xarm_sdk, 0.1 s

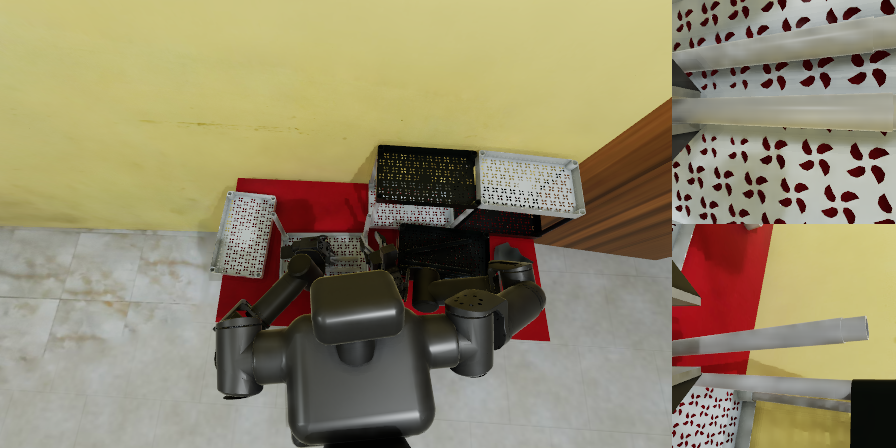R 334 -103 153, 89 25 -37, 25 -97 -7, 46. L 302 36 27, -2 -34 -94, 100 -9 1, 18. Camera 25 26 1290, 31 -2 -95, -9 -100 -1
right.set_servo_cartesian([334.3, -102.9, 152.8, -169.5, -67.8, 4.6])
right.set_gripper_position(365)
left.set_servo_cartesian([301.9, 35.6, 27.0, 179.2, 20.2, 84.6])
left.set_gripper_position(142)

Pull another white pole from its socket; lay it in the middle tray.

right.set_servo_cartesian([336.9, -105.1, 154.3, -176.1, -69.3, 11.3])
right.set_gripper_position(367)
left.set_servo_cartesian([302.8, 35.0, 22.7, 179.3, 20.1, 84.6])
left.set_gripper_position(221)
